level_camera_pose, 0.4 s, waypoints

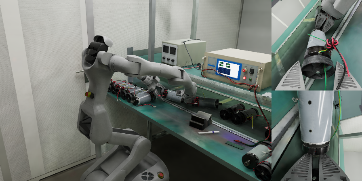R 435 779 1897, 13 56 82, 28 -82 51, 21. L 238 740 1931, 71 67 21, -23 50 -83, 113. Base. Camera 815, 0 34 94, 100 0 0
R609695724513556582528418551021 L560685733571567521477550417113 B500500500

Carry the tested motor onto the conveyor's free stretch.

R608694725513555582528418551008 L560685733571567521477551417088
